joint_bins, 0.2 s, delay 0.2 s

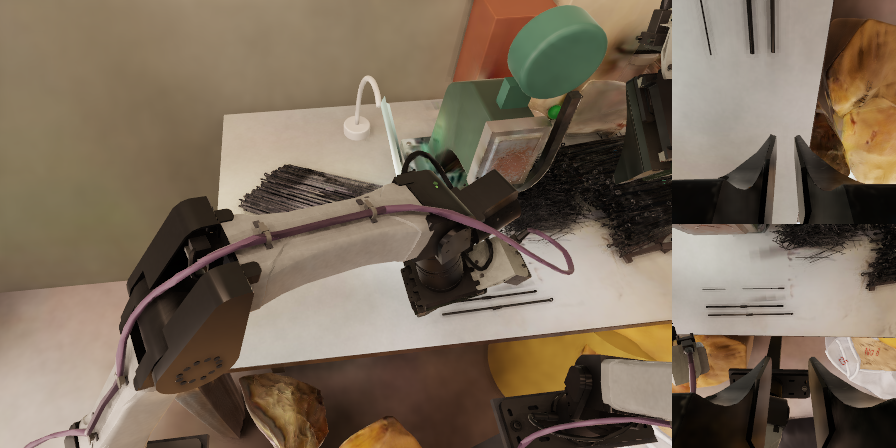R joints -14 72 94 -85 -7 -14, 220 -353 293, 47 1 -88, 1 -100 0, 30. L joints -67 127 109 -56 7 19, 169 -122 78, -1 -30 -96, -100 -5 2, 14. Camera -73 37 658, 57 -6 -82, -11 -99 0

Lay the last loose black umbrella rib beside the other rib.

128 128 128 128 128 128 88 129 126 126 126 128 128 42
